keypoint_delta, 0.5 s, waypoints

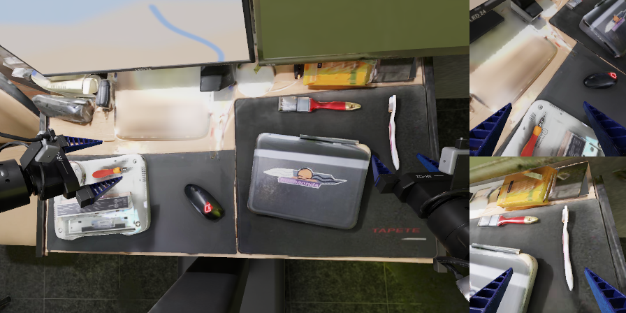R 266 631 40, -20 69 70, 97 24 5, 102. L -366 573 37, 62 71 32, 60 -17 -78, 103. Camera 710, -14 99 7, 99 14 0

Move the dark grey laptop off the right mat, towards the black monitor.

R470500460461474475447537469 L682518460501497496505499499
